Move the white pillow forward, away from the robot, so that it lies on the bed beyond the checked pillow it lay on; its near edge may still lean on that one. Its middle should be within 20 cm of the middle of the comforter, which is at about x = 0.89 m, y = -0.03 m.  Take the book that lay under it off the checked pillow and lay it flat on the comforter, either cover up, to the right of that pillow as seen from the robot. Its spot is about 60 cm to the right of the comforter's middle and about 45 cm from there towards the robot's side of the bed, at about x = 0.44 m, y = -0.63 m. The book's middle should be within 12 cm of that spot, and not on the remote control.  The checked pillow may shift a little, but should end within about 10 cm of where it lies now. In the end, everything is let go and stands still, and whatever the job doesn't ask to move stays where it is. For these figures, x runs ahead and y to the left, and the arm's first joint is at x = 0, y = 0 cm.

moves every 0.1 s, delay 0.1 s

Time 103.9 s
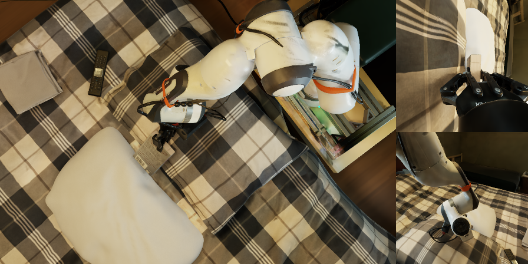C586 R469867263475571434447433448027e546724314

R500501502
R500501503
R500501503
R502479506
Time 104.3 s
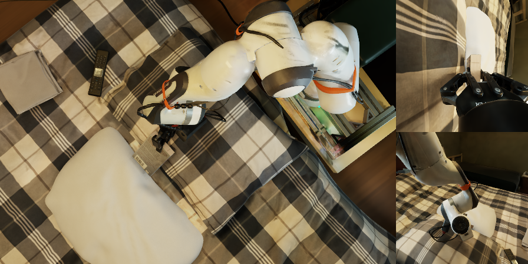C586 R469867263474572435447434447027e546723314

R504456509
R507435512
R512417512
R516431508
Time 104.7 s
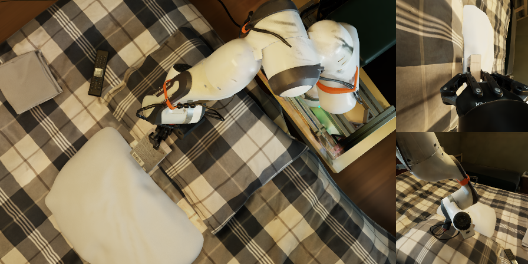C586 R466857266472573438445435448027e553719314

R522428507498497500490
R526429506497496498490
R525446504496496498490
R523462502497496498490
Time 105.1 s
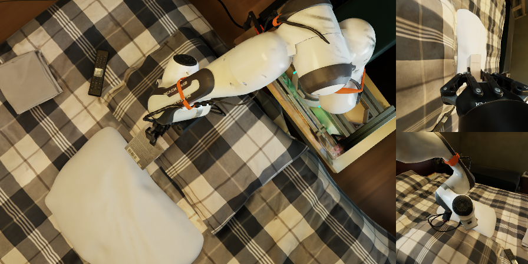C586 R466841268471573439446434448027e564711313

R523480500497496498490
R522492499497495497490
R519496498497495497490
R516495498497495497490
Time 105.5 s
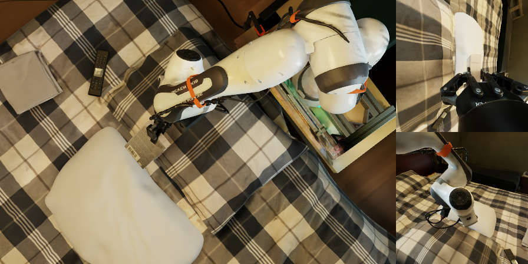C586 R468835269470573438446434448027e571708313

R513493498497496498490
R509492498498497499490
R505494498
R502496499
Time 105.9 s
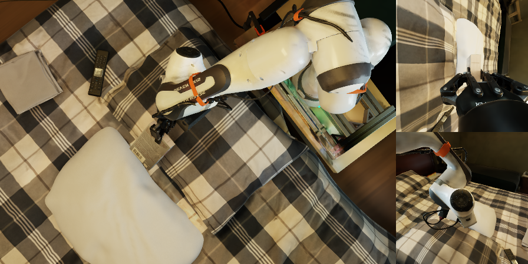C586 R472834269474572436446434447027e573707314

hold
hold
R498502500
R498502499
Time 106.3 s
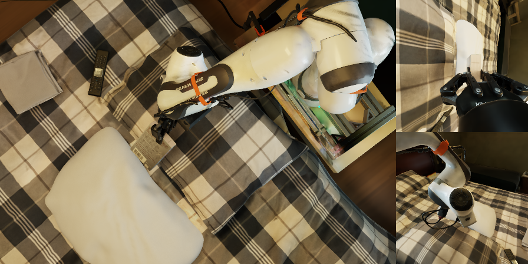C586 R472833269475572435446434447027e574707314

R498502499
R498502499
R498502499
R498502499
R498502499
R498502499
R498502500
R498502500
R497501500
R497500500
R497500500
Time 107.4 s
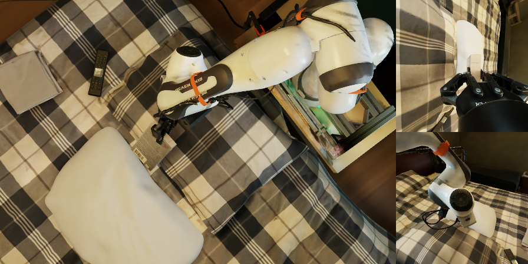C586 R472834269475572435446434447027e574707314

hold
hold
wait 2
R494502514500504501490
R488503528500507501490
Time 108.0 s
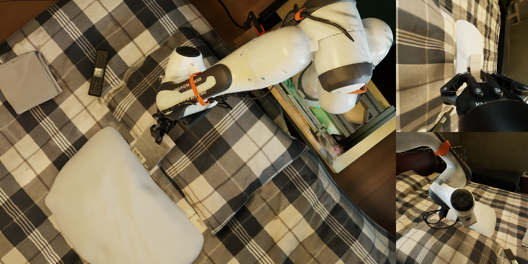C586 R472833269475572435446434448027e573707314

R482504540500510502490
R484504535499508502490
R482504536499509503490
R481505536499509503490
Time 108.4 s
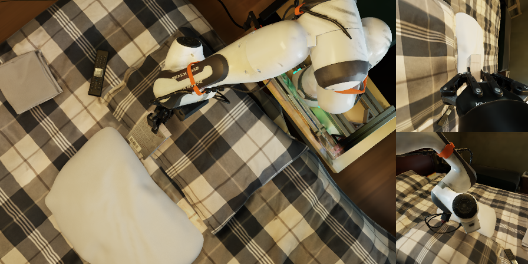C586 R468835280469572438442434452027e572708316

R479505539499510503490
R483504531499508503490
R481504534499508503490
R480505535499509504490
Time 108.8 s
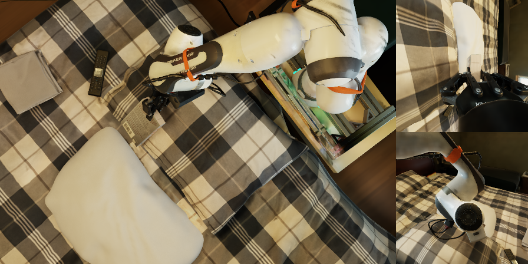C586 R463836289464571440439433457027e570708318

R478505540499510504490
R482504533499508504490
R482505535500508503490
R480505536499509503490
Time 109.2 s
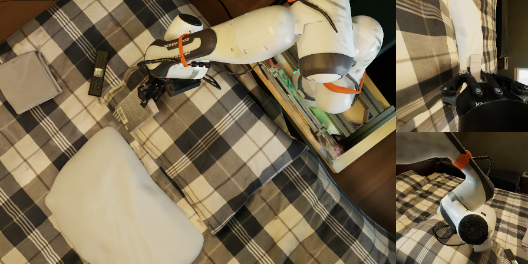C586 R459837300458570443437432463027e567710320

R478504540499510503490
R482504532499508503490
R481504534500509504490
R480505536500509504490
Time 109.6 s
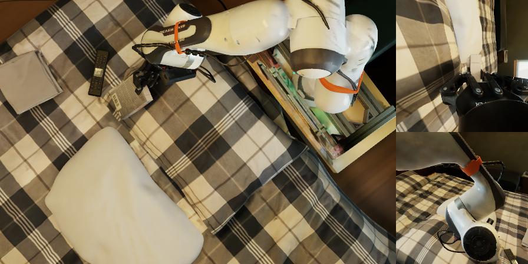C586 R454838310453569446434431469027e564711323

R478505541500510504490
R482504534500508503490
R481505536500509503490
R480505537500509503490
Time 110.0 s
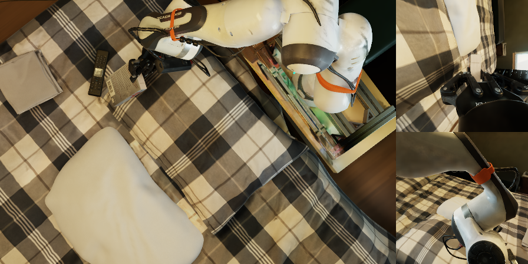C586 R449839321447568450433430476027e561713325

R478505542500510504490
R482504534500508503490
R481505536500509503490
R480505537500509503490
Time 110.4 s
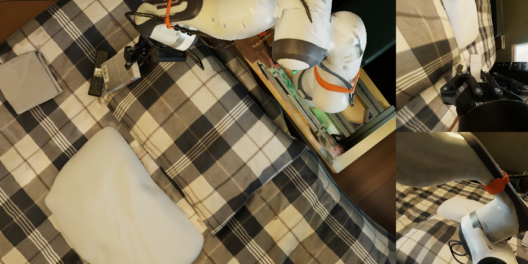C586 R444841333442567454432429483027e557716329

R477505542500510504490
R481504534501508503490
R480505536501509503490
R479505538501509503490
